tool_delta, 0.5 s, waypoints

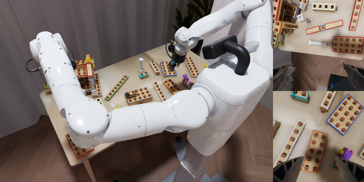R 235 784 967, -10 96 25, 73 -10 68, 56. L -332 615 624, -15 97 21, 56 26 -79, 88. Camera 957, 0 71 70, 100 0 0

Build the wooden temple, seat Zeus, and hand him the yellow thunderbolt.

R482404559498498546499 L500500500
